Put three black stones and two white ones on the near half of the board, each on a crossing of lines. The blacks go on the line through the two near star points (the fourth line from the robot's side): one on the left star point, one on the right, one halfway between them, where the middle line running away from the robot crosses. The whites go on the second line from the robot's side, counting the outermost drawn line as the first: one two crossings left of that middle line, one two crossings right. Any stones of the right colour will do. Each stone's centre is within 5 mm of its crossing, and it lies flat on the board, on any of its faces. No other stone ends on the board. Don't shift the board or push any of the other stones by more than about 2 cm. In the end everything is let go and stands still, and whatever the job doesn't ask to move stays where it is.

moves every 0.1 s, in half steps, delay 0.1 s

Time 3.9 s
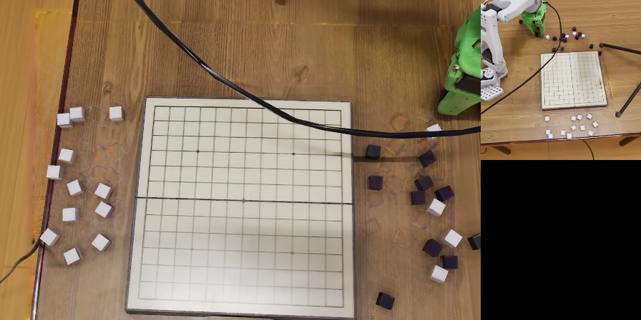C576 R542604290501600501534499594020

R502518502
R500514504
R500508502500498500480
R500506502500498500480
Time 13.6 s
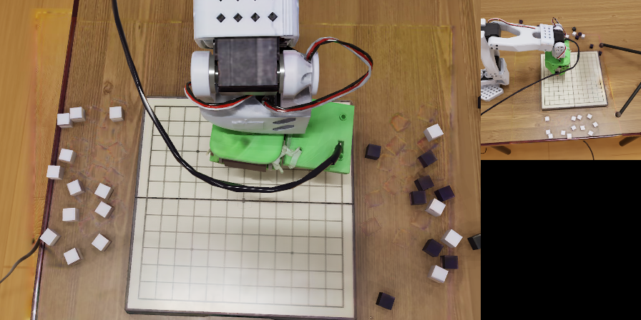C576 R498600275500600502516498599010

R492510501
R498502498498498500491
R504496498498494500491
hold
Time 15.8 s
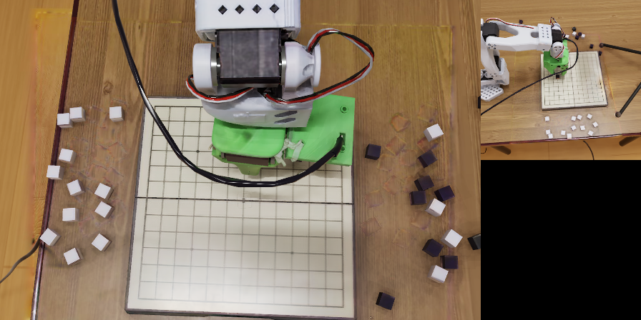C576 R502598276500600502514498599020

R564490500498504500500
R565498504500506500500
R563500504500506500500
R537502504
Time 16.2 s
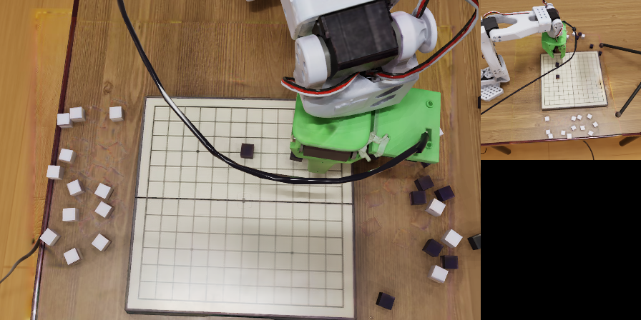C576 R515596275501600499518501598020

R530508503
R536514502502504500500
R538514502502504500500
R524508500
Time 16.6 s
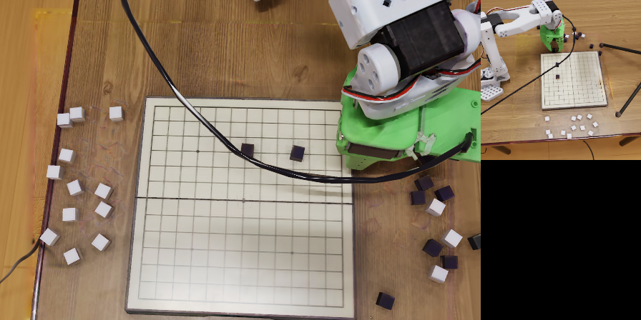C576 R522598277500600502519498598020

R514512503
R514514501
R512516503
R511516505502502502500
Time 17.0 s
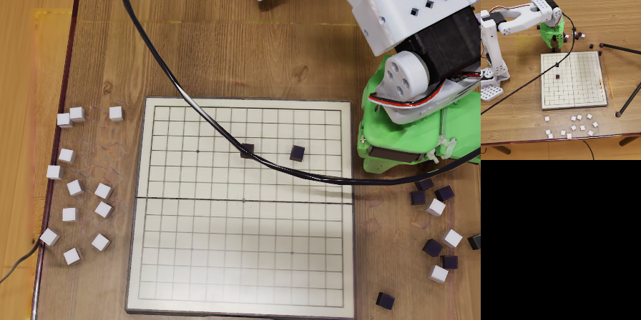C576 R524600276501600500518500598020

R509516505
R509512505
R502504500500504500500
R497496494498506500500
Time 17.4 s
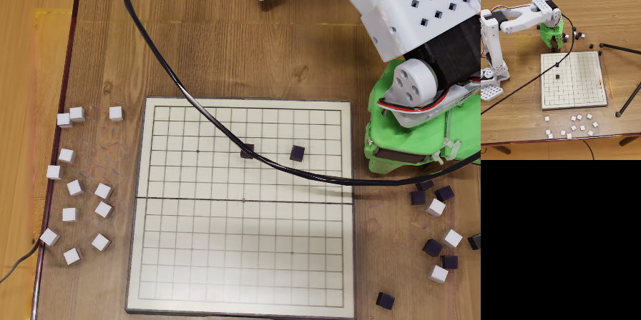C576 R526602277500600501518499598020

R498498496500506500500
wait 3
R502512500500508500500
R504522502500510500500
R502524502
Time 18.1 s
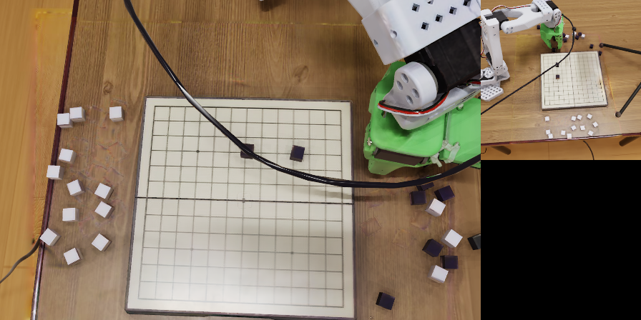C576 R526603276501600500523500597020

R498526504
R500518504
R498514504
R498510502500500500480
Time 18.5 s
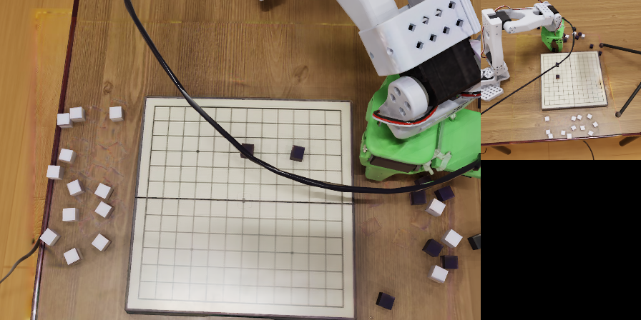C576 R526606276501600500524500597020

R500508502500500500480
R497506506504500502490
R498504504502500502491
R498490504502500502491
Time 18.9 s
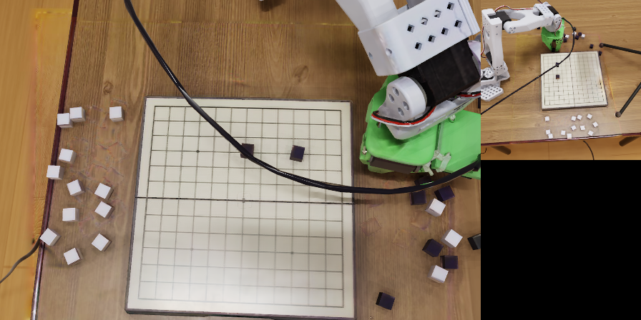C576 R526606276502600499524501597009

R496474504502500502491
R484456502
R474444497
R453454495
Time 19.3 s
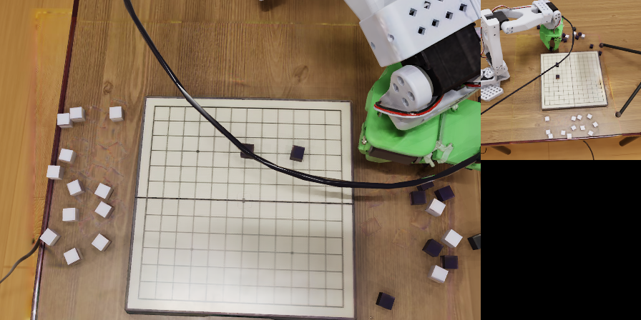C576 R523600277500600502525498597009

R437468492
R451482497
R450494501
R434500501
